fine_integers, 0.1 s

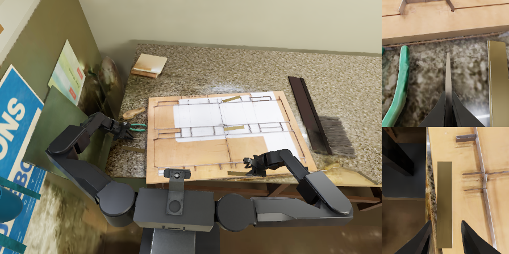R 264 -338 53, 0 50 -86, 100 2 1, 36. L 443 311 15, -1 -68 -73, -100 0 1, 7. Camera -184 -46 1088, 56 1 -83, 5 -100 2
26379,-33813,5274,-19080,-19440,-5275,3582,44318,31110,1482,17836,-17749,6912,670

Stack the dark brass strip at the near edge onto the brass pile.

26360,-34018,5109,-19158,-19372,-5205,3574,44608,31112,1760,17828,-17845,7049,70
